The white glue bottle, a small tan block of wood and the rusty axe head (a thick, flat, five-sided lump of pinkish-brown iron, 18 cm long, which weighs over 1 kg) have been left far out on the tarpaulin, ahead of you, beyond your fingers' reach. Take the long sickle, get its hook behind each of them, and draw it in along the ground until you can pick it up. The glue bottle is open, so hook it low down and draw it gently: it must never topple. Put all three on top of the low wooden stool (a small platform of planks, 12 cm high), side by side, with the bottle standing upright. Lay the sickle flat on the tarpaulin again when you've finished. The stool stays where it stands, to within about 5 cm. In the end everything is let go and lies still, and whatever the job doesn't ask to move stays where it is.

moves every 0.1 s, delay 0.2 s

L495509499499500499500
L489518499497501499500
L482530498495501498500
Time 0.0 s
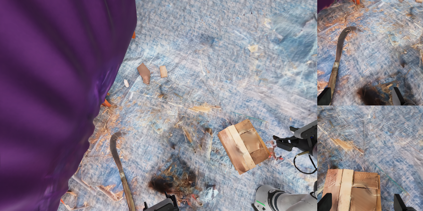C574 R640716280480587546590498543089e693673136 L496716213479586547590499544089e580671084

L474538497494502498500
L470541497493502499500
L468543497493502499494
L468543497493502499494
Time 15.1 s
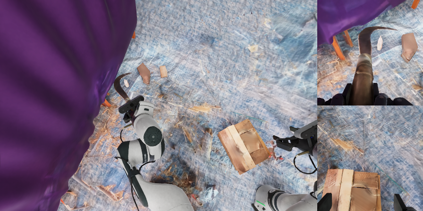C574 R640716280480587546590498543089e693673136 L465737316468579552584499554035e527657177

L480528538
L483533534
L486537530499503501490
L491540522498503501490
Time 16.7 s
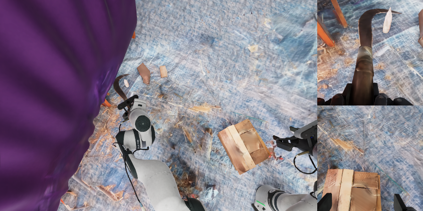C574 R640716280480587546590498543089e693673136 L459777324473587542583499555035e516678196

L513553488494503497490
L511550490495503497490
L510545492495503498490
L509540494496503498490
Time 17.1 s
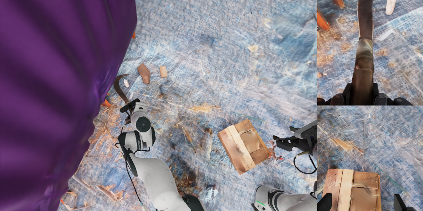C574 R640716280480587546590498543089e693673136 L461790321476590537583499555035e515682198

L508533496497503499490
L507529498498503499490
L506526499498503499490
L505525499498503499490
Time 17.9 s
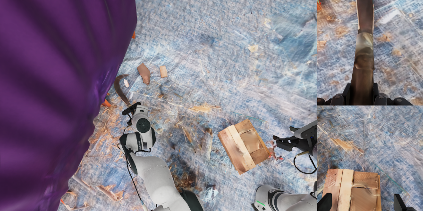C574 R640716280480587546590498543089e693673136 L463802318479592534583499556035e514686200

L505520500498503500490
L505517501499503500490
L505515501499503500490
L505514501499503500490
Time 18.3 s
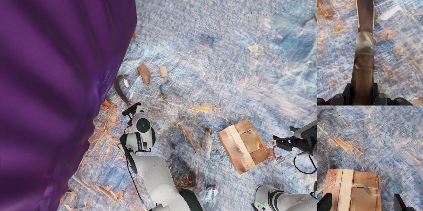C574 R640716280480587546590498543089e693673136 L463804318479592533583499556035e513688201

L505514501499503500490
L505514500499503500490
L504512500499503501490
L504509501499503501490
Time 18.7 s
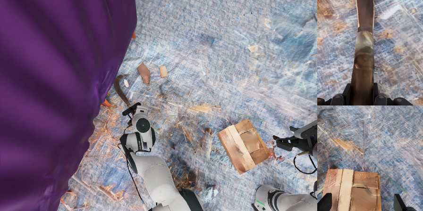C574 R640716280480587546590498543089e693673136 L463805318480592533583499555035e513689201

L503505501
hold
L499498499
L498497499
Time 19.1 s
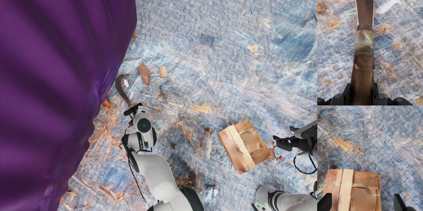C574 R640716280480587546590498543089e693673136 L464809318480592533585500553035e514690203

L498497499
L499498499
L499498499
L499498499
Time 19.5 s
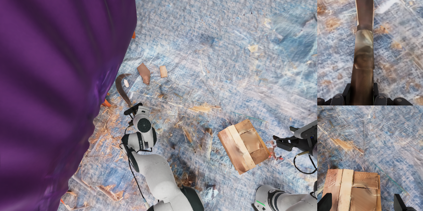C574 R640716280480587546590498543089e693673136 L464809318480592533585500553035e514690203

L499498499
L499498499
L499498499
L503498493499499499490
L506498488
L510498483497499498490
L513498478497499498490
L515499475496499497490
L516500473496499497490
L517501473496500497490
L517501473496500497490
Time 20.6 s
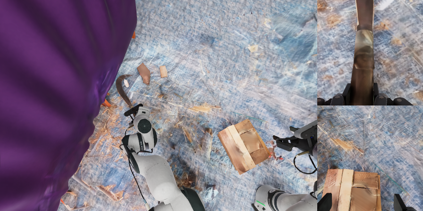C574 R640716280480587546590498543089e693673136 L465808316480593532585500553035e515688202

L519501472496500497490
L522501470495500497490
L525501468495500496490
L528501466495499496490
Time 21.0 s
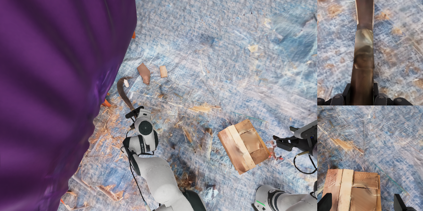C574 R640716280480587546590498543089e693673136 L468808312481594529585500553035e516685200

L532500462494499496490
L535500458494499496490
L538499455494499495490
L540499454494499495490
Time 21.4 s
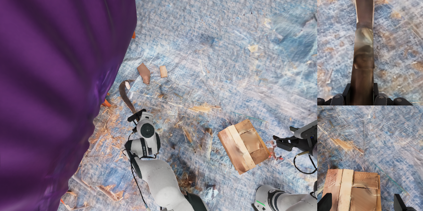C574 R640716280480587546590498543089e693673136 L473808304484595525585500552035e517679198

L541498454494499496490
L542498454494499496490
L543498456494499496490
L544497457494500496490
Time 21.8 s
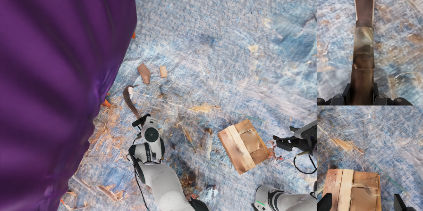C574 R640716280480587546590498543089e693673136 L481809295487597521585500552035e520674194

L545497459495500496490
L546497460495500497490
L546497461495500497490
L546497462495500497490
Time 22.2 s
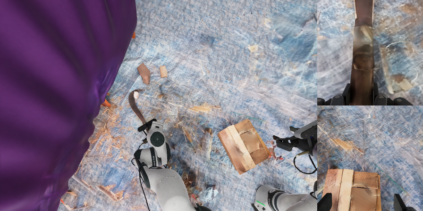C574 R640716280480587546590498543089e693673136 L491809286490598517586500552035e523669191

L545496463495500497490
L544496463496500497490
L544496462496500498490
L544496462496500498490
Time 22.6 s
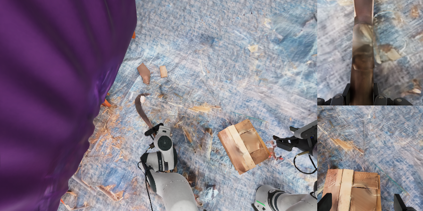C574 R640716280480587546590498543089e693673136 L502809278493599513586500551035e527664188

L544495463496500498490
L543495464496501498490
L543495464496501498490
L542495464496500498490
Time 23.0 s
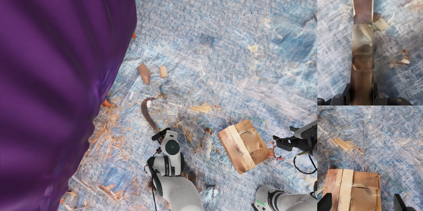C574 R640716280480587546590498543089e693673136 L512809270495599509587500550035e531660184

L542495464497500498490
L542495464497500499490
L542495464497500499490
L542494465497500499490
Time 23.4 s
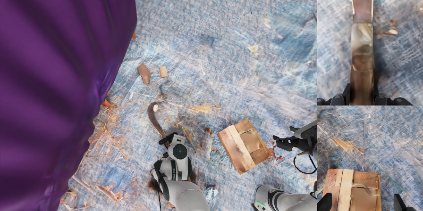C574 R640716280480587546590498543089e693673136 L523809262497600506587500549035e534657181

L542494466497501499490
L539494467
L530494474
L526494476499500499490
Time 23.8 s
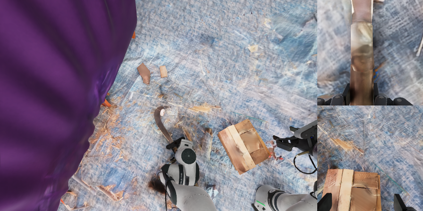C574 R640716280480587546590498543089e693673136 L534809254499600503588500548035e538655178

L523495479
L521495481
L520495483499500500490
L517495486
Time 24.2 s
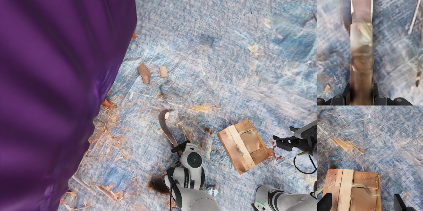C574 R640716280480587546590498543089e693673136 L541809249500600501588500547035e540653175

L516495487
L515495488
L515495487
L515495487
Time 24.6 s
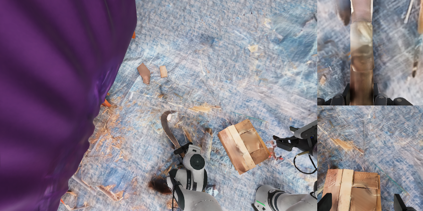C574 R640716280480587546590498543089e693673136 L544809246500600500588500547035e542652174

L515495487
L513496489
L511496492
L509496494
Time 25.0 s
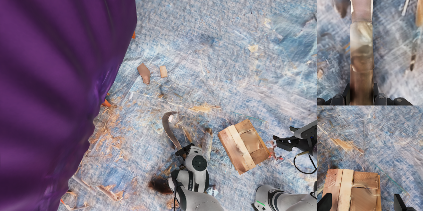C574 R640716280480587546590498543089e693673136 L546809244500600500588500547035e542652173

L507496494
L507496494
L507496494
L506496495
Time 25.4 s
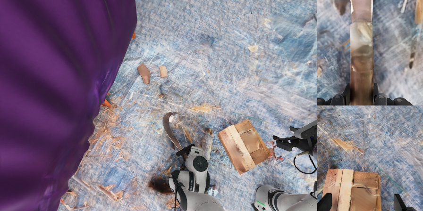C574 R640716280480587546590498543089e693673136 L547809244500600500588500547035e543651172

L504496497
L502497499
L500498501
L499499502
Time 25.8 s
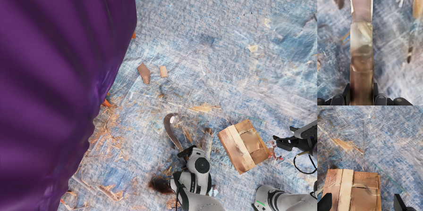C574 R640716280480587546590498543089e693673136 L548808242500600500588500547035e543651171

L499500502
L499500502
L499501502
L499501502
L499501502
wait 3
R491505502499502500500 L491498505
R481510505499504500500 L483495509501500500490
R468517508498507500500 L474492514502500501490
R458522510498509501500 L467491517502501501490
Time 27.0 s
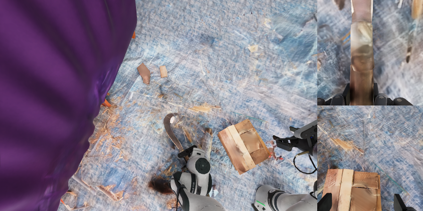C574 R639717280480587546591498542089e692672137 L548808242500600501588500548035e543650170

R453525511497510501500 L464490518503502502490
R464520509497508501500 L472492513502503501490
R465520510497508501494 L471492515502504502490
R462519511497508502494 L468492518502504502490
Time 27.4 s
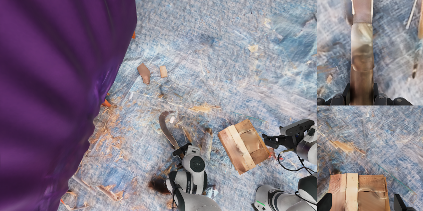C574 R630722282485588546594498535089e688666141 L541805247499600504587499550035e542650170

R457519512497509502500 L462491523503504503490
R464514511498508502500 L467493519502504502490
R463515512497508502500 L465495519501504502490
R461516513497509502500 L464496520501504502490
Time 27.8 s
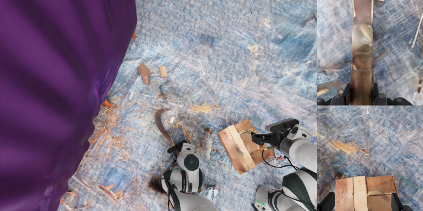C574 R620728284488588545596499528083e683659148 L533802252497600507587499549035e540650170

R457518514497510502500 L460497523501504503490
R465515513497508501500 L467500518500504502490
R465516515497509501495 L466501519500504503490
R463517516497510501495 L464501521501505503490
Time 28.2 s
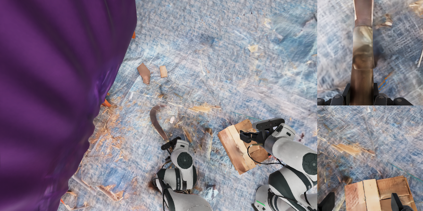C574 R609734285490589544598500521083e676653156 L523799258496599511587498549035e538651170

R458519517497511501500 L460499524501505503490
R466516514498508501500 L466501519501504502490
R465517516498508501500 L464501520501504502490
R464518517498509501500 L463501522501504502490
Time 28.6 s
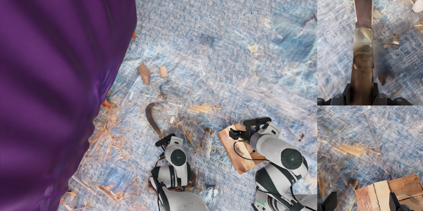C574 R599739288494591542599501512078e668648164 L515797264494599515588498548035e536652172

R459519518498510500500 L460500525502504503490
R466515516498508500500 L467502520501504502490
R464517516498508500495 L466502521501504502490
R463518517498509501495 L464502523501504502490
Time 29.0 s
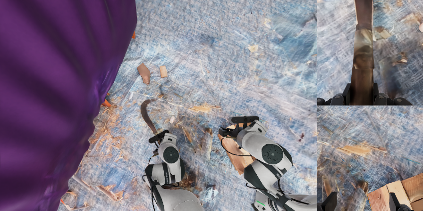C574 R589744290496592540600502504078e660645174 L505795270492598518588498547035e533653174

R459520517498510500500 L460500526502504503490
R466516514498508500500 L466502521501503502490
R465518514497508500500 L465502521501503502490
R464518515497509500500 L464503522502504502490
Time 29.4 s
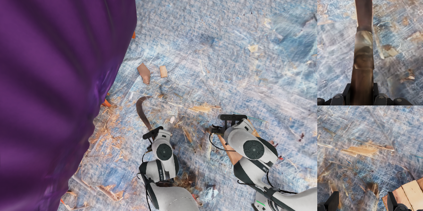C574 R579750293499592539600503496073e654644186 L496792276490597521589499546035e530655176

R460520515497511500500 L460502525502504502490
R467516512497509500500 L467503521501503502490
R466517513496509500495 L466503522502503502490
R464518514496510499495 L466503523502503502490
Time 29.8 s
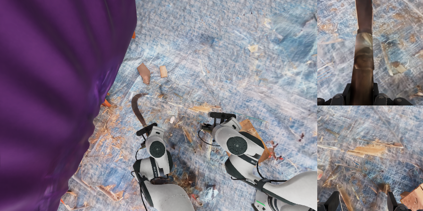C574 R569755295501593537599504489073e650644199 L487790282488596524589499545035e527657178

R459520515496511499500 L462502526503503502490
R465517511497508499500 L468504521502503501490
R463519510497508500500 L472506518502503501490
R462520511497509499500 L477507515501503500490
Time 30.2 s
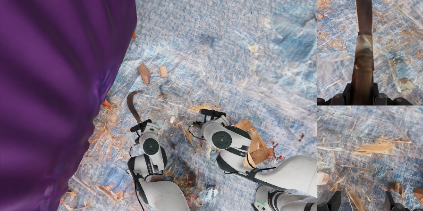C574 R560760298504594535598504480068e647648214 L478788288486595528589500545035e523660180

R458522512497511499500 L479506515501503500490
R466518511497509499500 L484507512
R464520512497509499495 L489508509
R463521514498509498495 L494509506
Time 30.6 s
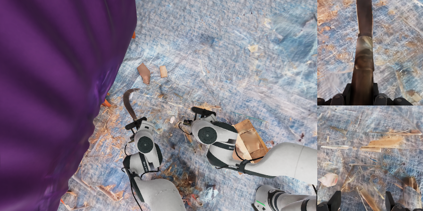C574 R549765300505595531596504472068e642654226 L472787291485594530590500544035e521662182

R459523515498510498500 L497509504
R466519512499508498500 L498509503
R465520512498508498500 L498509502
R468518513499509498500 L498509501
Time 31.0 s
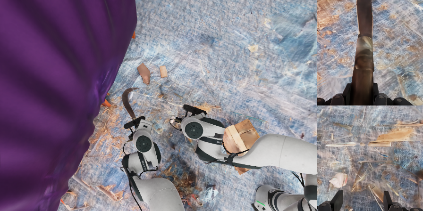C574 R539771303507596528593503465063e635662235 L470787293485594531590500544035e520663183

R469517513499509498500 L499508500
R471516512499508498500 L500506499
R475514510500506498500 L501503499
R483510508500505498500
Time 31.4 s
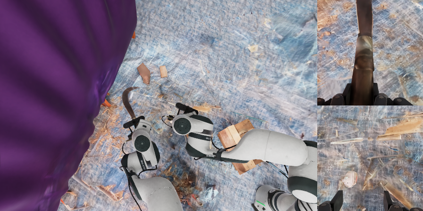C574 R531776305509597525591502458063e628670241 L469789294486594531590499543035e519664184

R486508507501504498500 L501498498
R489506507501504498500 L501498498
R490505506501504498500 L501498498
R490505505501504498500 L501498498
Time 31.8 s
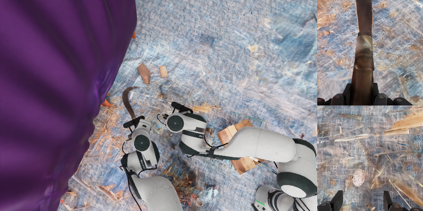C574 R525779306509597523589502455063e623676243 L470790294486594530591499542035e518665184

R490506505501503497500 L501499498
R490506504501503497500 L501499498
R491506504501503497500 L501499498
R494505503501503498500 L501499498
